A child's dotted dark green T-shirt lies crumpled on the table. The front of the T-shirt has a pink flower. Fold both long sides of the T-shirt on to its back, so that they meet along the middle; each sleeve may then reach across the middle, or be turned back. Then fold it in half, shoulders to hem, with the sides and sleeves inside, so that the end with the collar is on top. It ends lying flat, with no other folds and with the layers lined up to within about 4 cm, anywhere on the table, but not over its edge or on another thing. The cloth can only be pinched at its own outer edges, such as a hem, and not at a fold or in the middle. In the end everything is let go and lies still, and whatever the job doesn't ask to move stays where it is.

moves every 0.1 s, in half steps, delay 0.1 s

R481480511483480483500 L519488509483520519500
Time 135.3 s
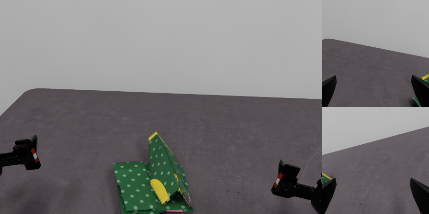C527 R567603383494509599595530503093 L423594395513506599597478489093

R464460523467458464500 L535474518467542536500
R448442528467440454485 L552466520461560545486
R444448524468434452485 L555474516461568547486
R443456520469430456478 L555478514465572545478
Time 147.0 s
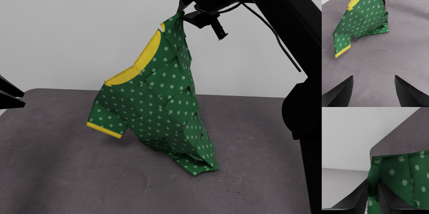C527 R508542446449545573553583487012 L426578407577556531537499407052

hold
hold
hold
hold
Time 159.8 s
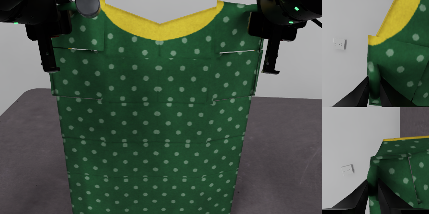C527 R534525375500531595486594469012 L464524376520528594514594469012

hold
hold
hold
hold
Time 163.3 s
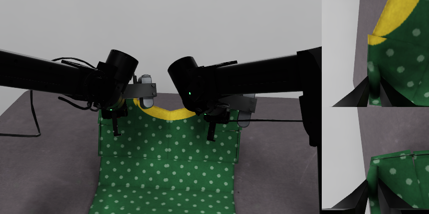C527 R540599440551548572483587454012 L468600447496554584511584447012

R496548556496496502490 L514546553496504498490
R496546552496496500490 L512542549496504498490
R494528532 L510526529
R493514515 L507512512
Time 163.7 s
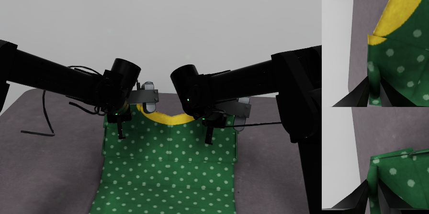C527 R541606447551549571483586452012 L469607455496556583511583445012

R492502507 L508502505
R494504506 L508502505
R494504506 L506504504
R494504504 L506506502
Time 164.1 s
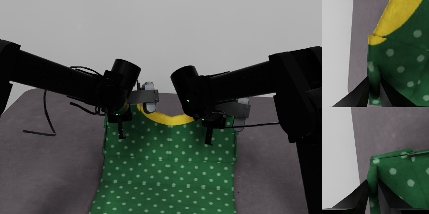C527 R540607448550549571483586452012 L469607455497555583511583445012

R496506504 L504506502
R498504502 L502504502
hold
hold
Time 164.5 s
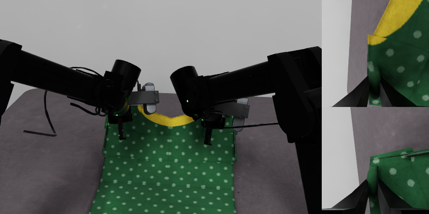C527 R540607449549550571484586451012 L470608456498556583511583444012

hold
hold
R487510513496496502490 L486510507496498500490
R474520524492494503490 L473520512494496498490
R470532528488492501490 L467530514490496499490
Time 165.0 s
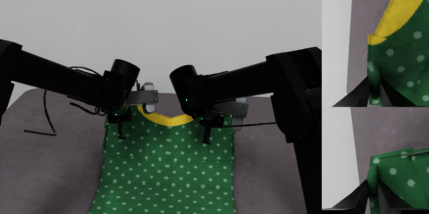C527 R538608451548551572483585451012 L469608457498557582511582444012

R472536526488490501490 L469534514488498499490
R472538524486490501490 L475538512486500497490
R474538526484492501490 L477538512484502497490
R484542523482494501490 L485544513482502495490
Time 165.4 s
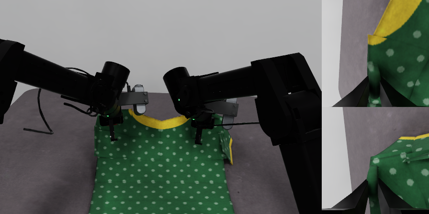C527 R532615458543557570485581443012 L462615461497563578514577438012

R494546523480494501490 L491548513480504495490
R501550520478496500490 L501554512478504496490
R503552518478496500490 L505554514478506496490
R505552514478496502490 L509552515478506496490
